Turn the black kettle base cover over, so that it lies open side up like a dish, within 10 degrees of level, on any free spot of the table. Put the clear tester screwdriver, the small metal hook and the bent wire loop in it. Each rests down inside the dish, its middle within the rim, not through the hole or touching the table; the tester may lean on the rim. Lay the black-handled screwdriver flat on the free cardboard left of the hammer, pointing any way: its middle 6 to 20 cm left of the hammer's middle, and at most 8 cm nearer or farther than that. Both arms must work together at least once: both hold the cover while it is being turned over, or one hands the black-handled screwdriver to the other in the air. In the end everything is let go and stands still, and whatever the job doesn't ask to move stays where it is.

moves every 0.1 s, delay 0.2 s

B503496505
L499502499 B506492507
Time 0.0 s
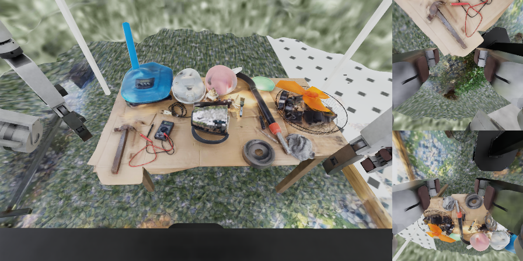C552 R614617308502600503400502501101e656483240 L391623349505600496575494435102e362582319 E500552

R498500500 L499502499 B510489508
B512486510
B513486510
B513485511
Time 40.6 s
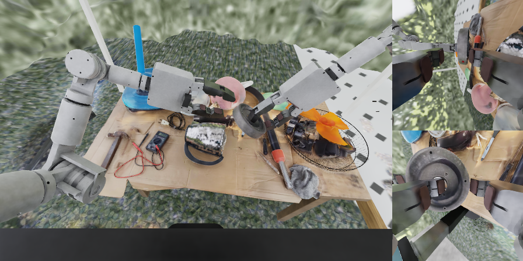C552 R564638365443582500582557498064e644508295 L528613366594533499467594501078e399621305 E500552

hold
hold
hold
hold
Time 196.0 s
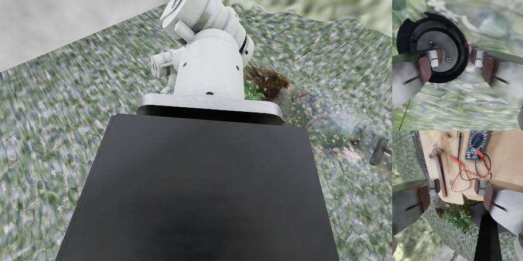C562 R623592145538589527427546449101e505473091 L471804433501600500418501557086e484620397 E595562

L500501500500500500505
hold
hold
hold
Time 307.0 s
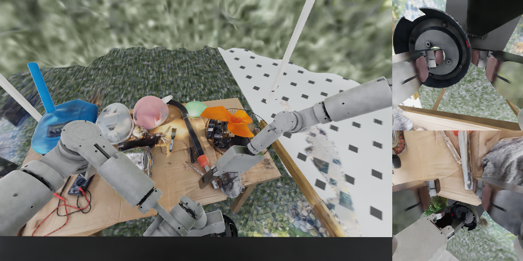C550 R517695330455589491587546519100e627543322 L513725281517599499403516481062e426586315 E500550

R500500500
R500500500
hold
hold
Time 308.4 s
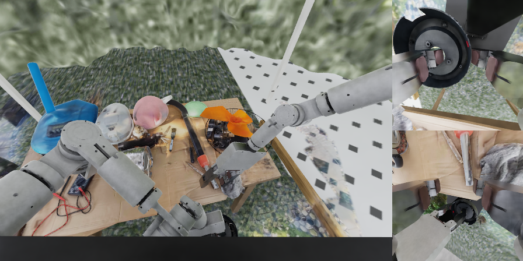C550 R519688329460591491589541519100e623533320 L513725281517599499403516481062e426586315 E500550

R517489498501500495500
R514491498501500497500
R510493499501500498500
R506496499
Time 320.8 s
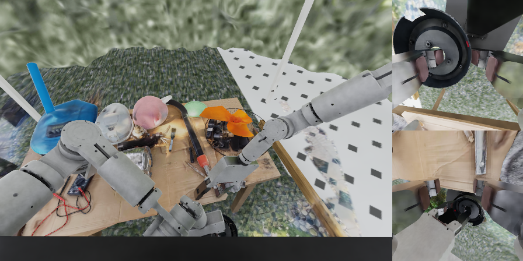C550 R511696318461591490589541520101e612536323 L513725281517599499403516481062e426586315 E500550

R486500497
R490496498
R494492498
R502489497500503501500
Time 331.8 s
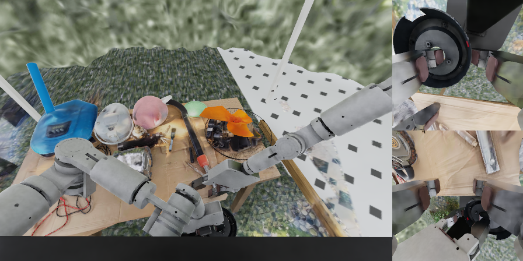C550 R505694320447585503585553496101e618540323 L512717287517599499403517481062e415600311 E500550

R505500479
R505500479
R504499481
R504498482
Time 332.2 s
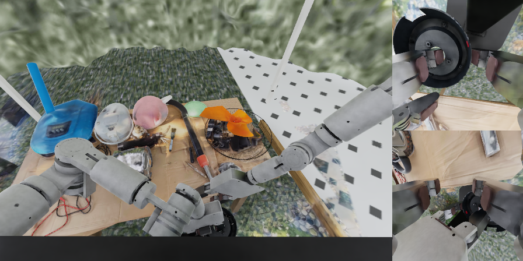C550 R506694311447585503585553496099e615537323 L512717287517599499403517481062e415600311 E500550

R505492492
R507487502
R513487511
R520489516
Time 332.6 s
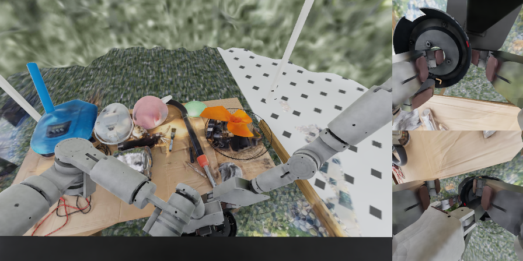C550 R509692305448585502585552495101e616534322 L512717287517599499403517481062e415600311 E500550

R522489517
R522490517
R517492513
R512493510
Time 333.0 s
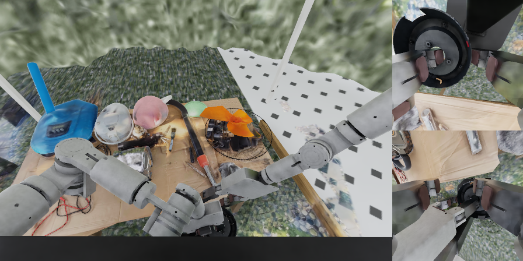C550 R517688310448585501585552495101e627532319 L512717287517599499403517481062e415600312 E500550

R506496505
R501499502
hold
hold
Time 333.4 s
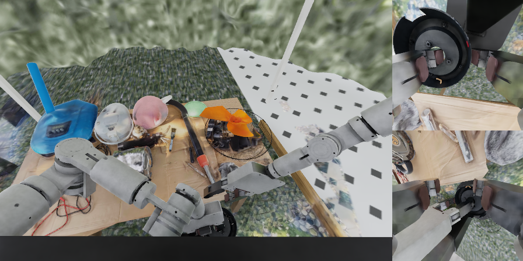C550 R522686313448585501585552494101e636532316 L512717287517599499403517481062e416600311 E500550

R503497504 L501500498
R507494507500499499500 L502499495499500501500
R514488516500497498500 L502498493
R519483523501495497500 L502498493498500500500e501506496
R524484529501495496500 L500490495e500503498
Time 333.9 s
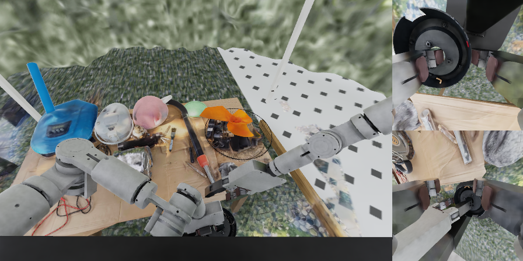C550 R524685315449586500586551496101e638531314 L512717286516599498403516481062e416600311 E500550

R528486529500494496500 L500481497
R531493528501495496500 L500478500500500501500
R533500527501496496500 L500477501
R536504524500496495500 L501477500500500501500
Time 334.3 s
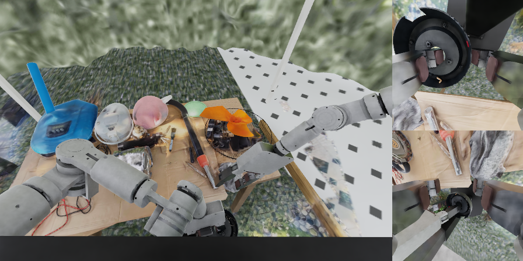C550 R536678328455589496589545506101e647530310 L512711284515599496403514480062e417599312 E500550

R536506524500496495500 L500477500
R531508520501496496500 L500477500
R526510518501497497500 L500477500500500501500e505493501
R514513510 L500477500e507493501
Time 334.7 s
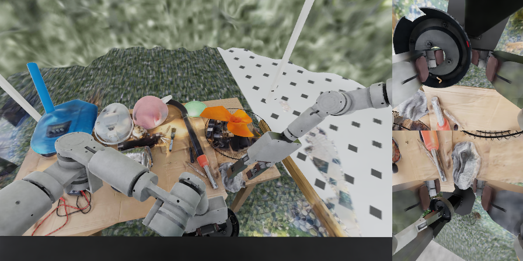C550 R550681336461592494591539512101e650531308 L511702284514599496403513480062e419595313 E500550

R503515504 L501478499
R498516500 L496481505500500501500
R496517499 L493484508
R495517498 L488490515
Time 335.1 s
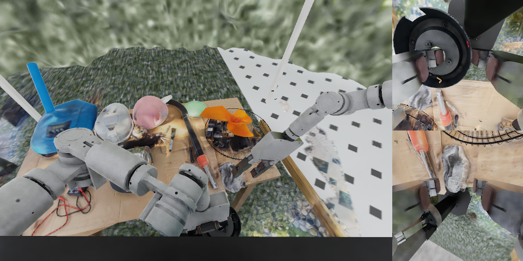C550 R556687339464593493592537514101e650535309 L511693284513599496403512480062e419592314 E500550

R495516498e491507507 L484494520500501500500
R497510498e493503505 L481496523
R499505499 L480497524
L480497525500501500500
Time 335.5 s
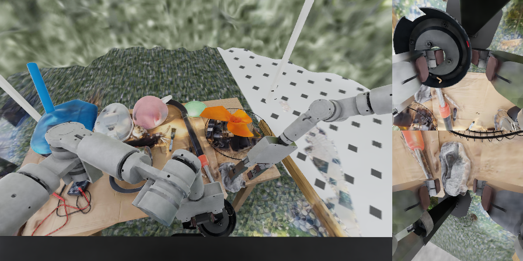C550 R554694339463593493592537514101e647538312 L504689292512599496402511482062e413589317 E500550

L479497524
L479498523
L479498522500501500500
L478499521
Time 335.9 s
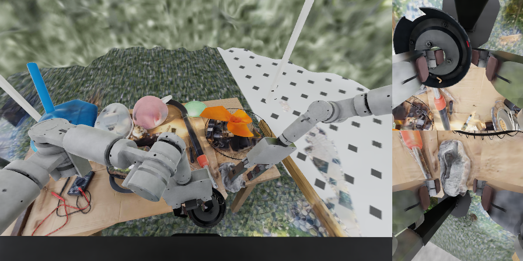C550 R553694339463593493592537514101e647539312 L496688301512599495402511483062e404588319 E500550

L477500520
L476500518
L476500517
L475501516
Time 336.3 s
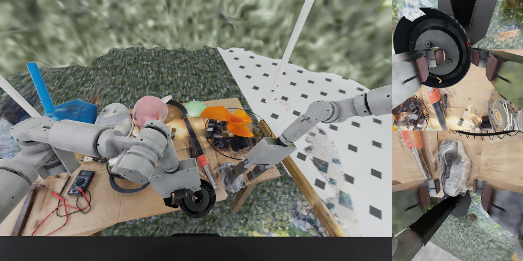C550 R553694339463593493592537514101e647539313 L487688309512599495402511484062e393587319 E500550

L475502514500501500500
L475503513e477507494
L474502514e477507493
L475503512
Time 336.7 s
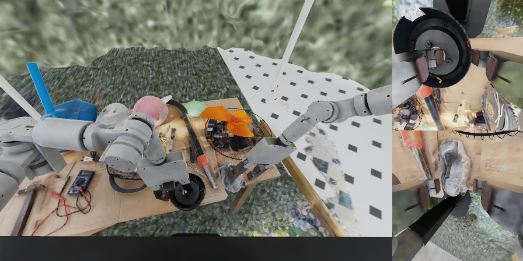C550 R553694339463593493592537514101e647539313 L476688316512599495402511485062e382587318 E500550

L476503513
L481505510
L487507506
L494509502
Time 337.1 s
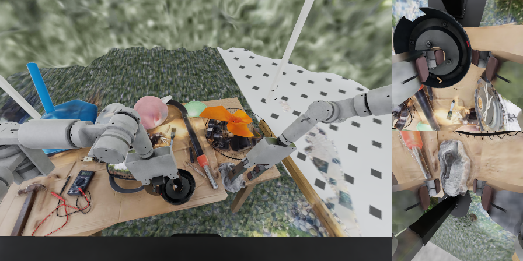C550 R553694339463593493592537514101e647539313 L465690322512599495402511485062e373589315 E500550

L499510501e501513495
L500511500e503515495
L500511499
L500510498
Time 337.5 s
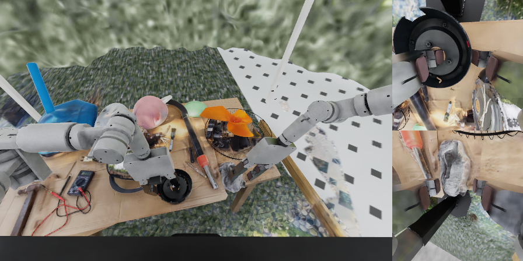C550 R553694339463593493592537514101e647539313 L463694323512599495402511485062e371592314 E500550

L500509499
L500504500
Le502505498
Le502505498
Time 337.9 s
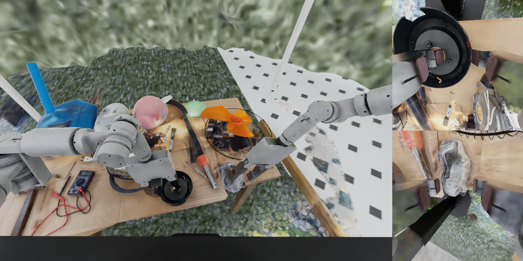C550 R553694339463593493592537514101e647539313 L463697322512599495402511485062e371595312 E500550

hold
hold
hold
R499499500 L500501500
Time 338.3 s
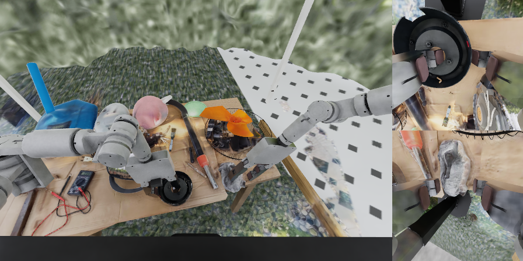C550 R553694339463593493592537514101e647539313 L463698322512599495402511485062e371596312 E500550

R498500500 L500502500
hold
R498499499 L500501499
R498499499 L500502500e503510496
R498500500 Le503512495
R498500500 L501501498
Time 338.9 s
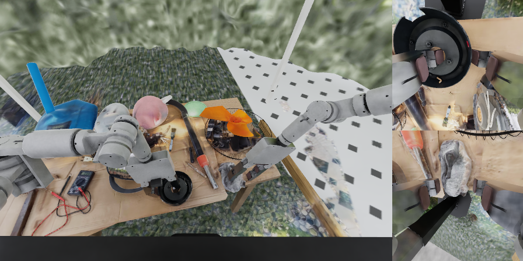C550 R553694339463593493592537514101e646539313 L463698323512599495402511485062e371597311 E500550

R497499500 L500502499
R497499500
R498500500 L500501500
R498500499 L500501500e503509496
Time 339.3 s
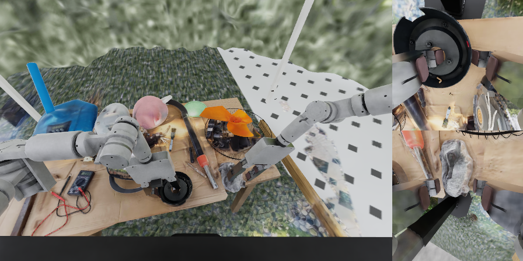C550 R551694339463593493592537515101e645539313 L463699322512599495402511485062e372600310 E500550

R497499500 L500501499e504511495
R497499500 L501502498
R498500500
R498500500
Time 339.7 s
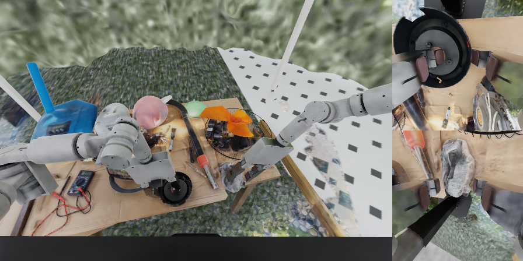C550 R550694339463593493592537514101e645539314 L463700322512599495402511485062e372602309 E500550

R498499500 L500501500
R498499500 Le504511495
R498500500 Le504511494
R497500499 L501501498
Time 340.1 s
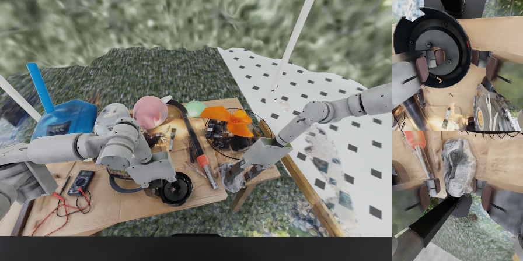C550 R550694339463593493592537515101e644539314 L463700323512599495402511485062e372603309 E500550

R497499499
R497499500 L499501501
R498500500
R498500500 Le505510495
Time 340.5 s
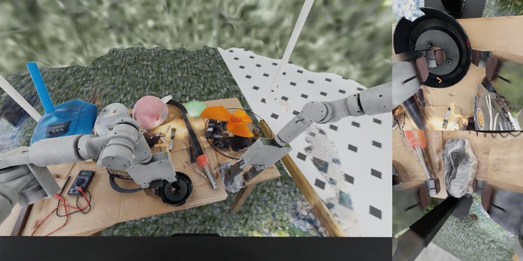C550 R548695338463593493592537514101e643539315 L463700322512599495402511485062e373605307 E500550

R498499500 L500501500e505512494
R497499499 L501501499
R497500499
R498500500 L500500500
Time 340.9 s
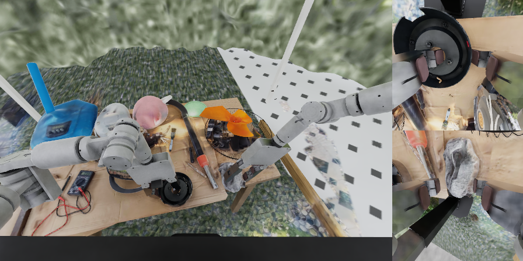C550 R548695338463593493592537514101e643539315 L463701322512599495402511485062e374607306 E500550

L500501500
R498499500 Le505509495
R497499500 Le505510494
R497500500 L501501498
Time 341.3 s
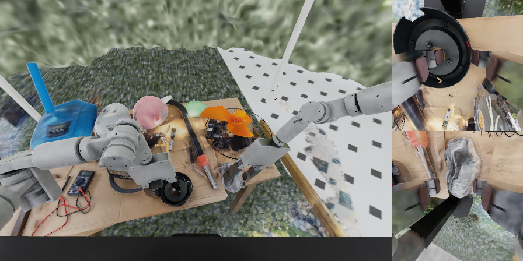C550 R547695338463593493592537515101e642539315 L463701322512599495402511485062e374608306 E500550

R498500500
R498499499 L499501501
R497499499
R498499500
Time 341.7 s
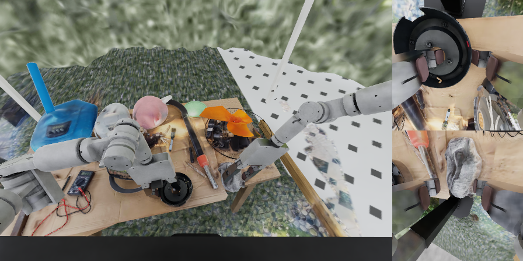C550 R546695338463593493592537514101e641539316 L463701322512599495402511485062e375610305 E500550

L500501500e505510494
Le506511493
L501502499
hold
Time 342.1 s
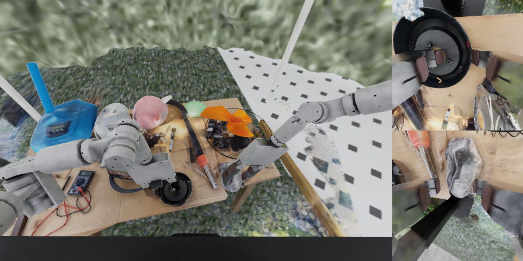C550 R545695338463593493592537514101e641539316 L463702322512599495402511485062e375612304 E500550

L500501500
L500501500
L499502501
L499502501e505510493
Le506511492
L500500500
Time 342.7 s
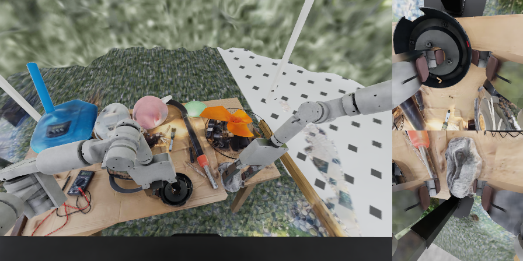C550 R545695338463593493592537514101e641539316 L464702323512599495402511485062e376613303 E500550

L500500500
L500499500
L499498500
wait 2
R499500499 L499501500500500502500
L498501500500500503500
R498500499 L499499500499500505500
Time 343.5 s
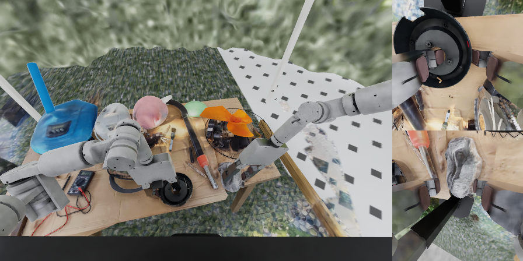C550 R545695338463593493592537514101e641539316 L463702322511599495402510485062e378614302 E500550

R496500498 L499500500499500507500
R496499498 L500499500499500508500
R496500498 L500499500499500508500
R496500498 L500499501500501507500
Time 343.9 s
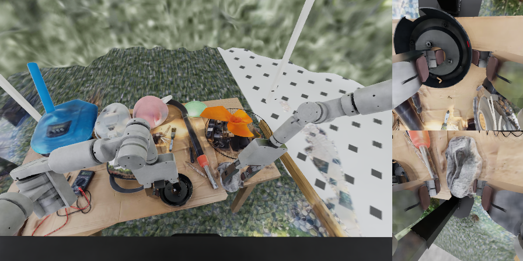C550 R544695338463593493592537514101e640538316 L463702322504600494401503485062e384613305 E500550

R496499497 L499499501500501507500
R497500498 L500499500500500504500
R497500498 L500499500500499501505
R497500498 L500499499500499501528
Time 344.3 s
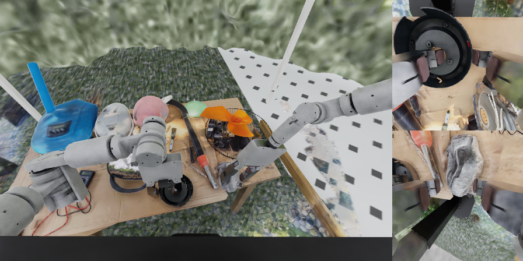C550 R543695337463593493592537514101e639538316 L463702323495600493401494486063e392610308 E500550

R497500498 L499498499500500501527
R498500499 L500498500500500501506
R500499499 L500498500
L500498500
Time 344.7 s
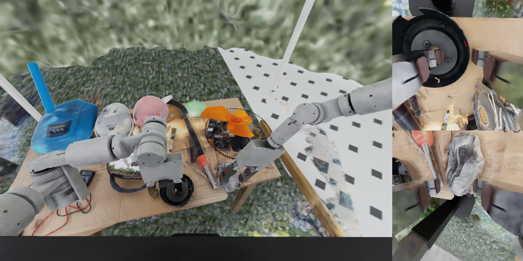C550 R542695337463593493592537514101e638538317 L463702323495600493401494486083e393610308 E500550

L500498500
hold
hold
hold
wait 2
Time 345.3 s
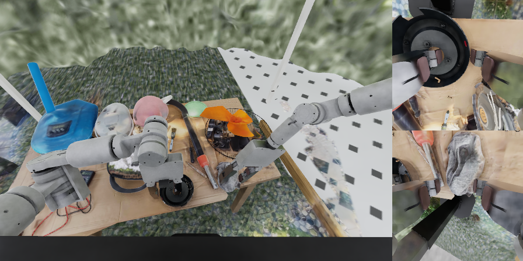C550 R542695336463593493592537514101e638538317 L463701322494600493401493486083e394610308 E500550

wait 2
R504499500 L500499500
R508497500 L499498500
R508484501 L500498500
R507472501
R502467503500499501500 L500498500
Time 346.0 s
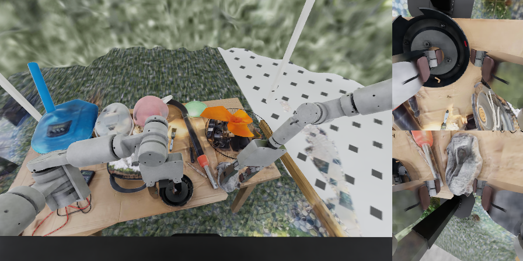C550 R544693336463593493592537514101e640537316 L463701322494600493401493485083e394609308 E500550

R496467504 L500498500
R481476506500498501500 L500498501
R468485507500496500500 L500498500
R459492506501495500500
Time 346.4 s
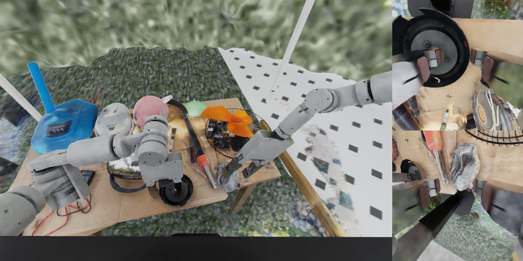C550 R543681337463592493591538515101e641530313 L463701322494600493401493485083e394609308 E500550

R454495506501495500500 L500499500
R457497504500495499500e456498514
R461497504500495499500e458498511
R474498503500496499500
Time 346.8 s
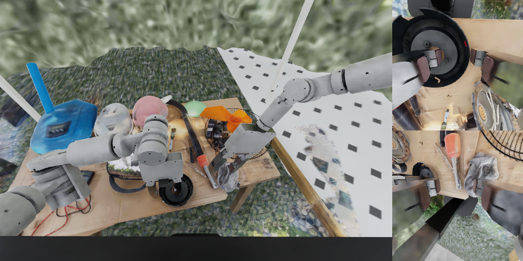C550 R526677340463592491590538521101e628529318 L462700322493600493401492485083e394609308 E500550

R484499502
R492499501
hold
hold
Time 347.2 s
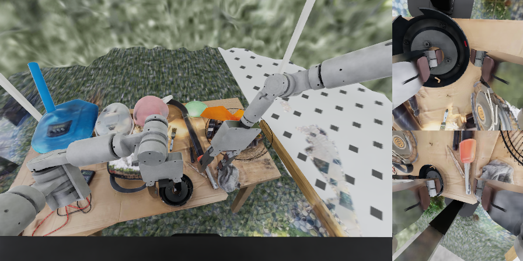C550 R516676342465593489589537525101e617529321 L462700322493600493401492485083e394609308 E500550

hold
R499499499498505501500
R498499498496510501500
R497499496491520502500
R494498494487529503500
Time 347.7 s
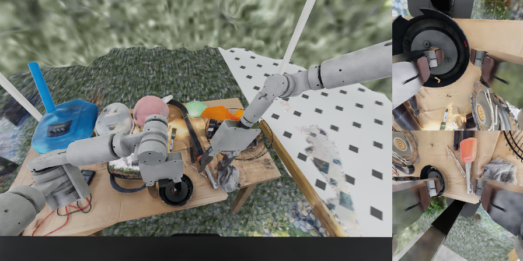C550 R515676341463592489590538520101e617529321 L462700322493600493401492485083e394609308 E500550

R495497494483534502490 L500500500
R495497492481536503490
R494497493480536503500 L500500500
R494497492478536503500e510499497
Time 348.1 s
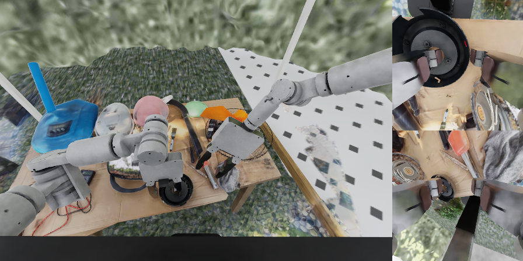C550 R512674339453588488583539461091e622530320 L462700322493600493401492485083e394609308 E500550

R493497493478535502486e509500497 L500501500
R495498492477534502486
R492499492478530503500
R491501491479527502500
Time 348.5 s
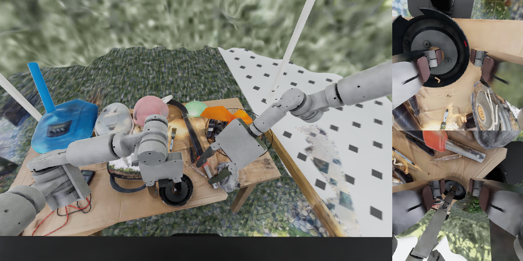C550 R508673336443581488546519413078e627531319 L462700322493600493401492485083e394609308 E500550

R486504491485519501500e497506503
R483507491491512501500 L500501500
R480511490495505501500
R477513488
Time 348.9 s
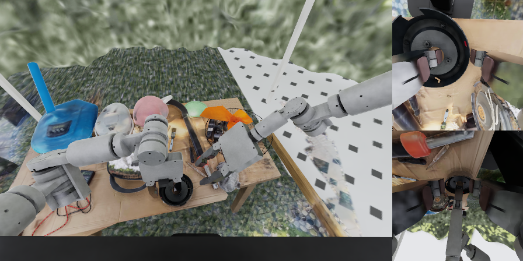C550 R503675333437577488516498401078e628535320 L463700322494600493401493485083e394609309 E500550

R475513489
R475513489
R476513489 L500501500
R476513488
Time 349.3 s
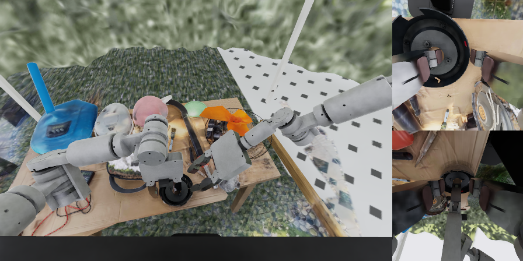C550 R493681328437577487516496401078e622541323 L463700322494600493401493485083e394609308 E500550

R481510491
R487506493
R494502497
R498500499
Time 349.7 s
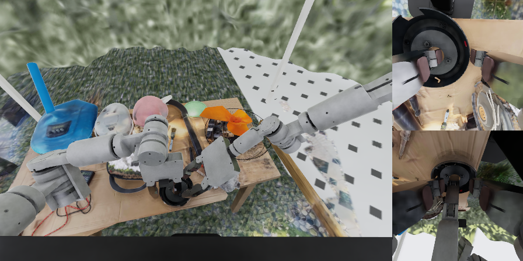C550 R486685324437576486516496401078e616546325 L463700322494600493401493485083e394609308 E500550

hold
hold
hold
R498501500
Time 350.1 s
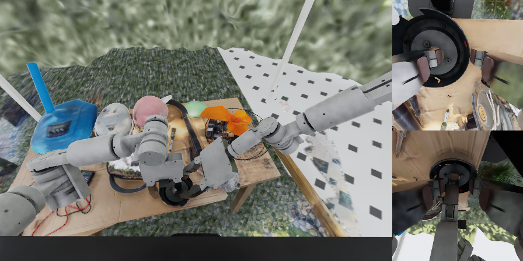C550 R485685324437577486516496401078e615547325 L463701322494600493401493485083e394609308 E500550

R495504500
R494505500
R493505500
R493505501
R493505500
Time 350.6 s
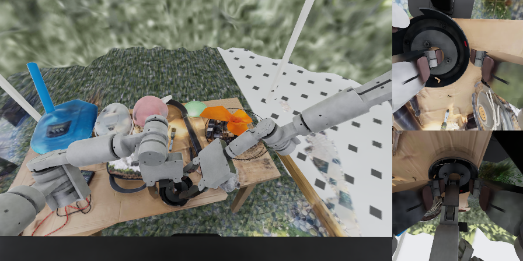C550 R483687324437576486516496401078e613548326 L463701322494600493401493485083e394609308 E500550

R493505500
R494505500
R496503500
R496502500
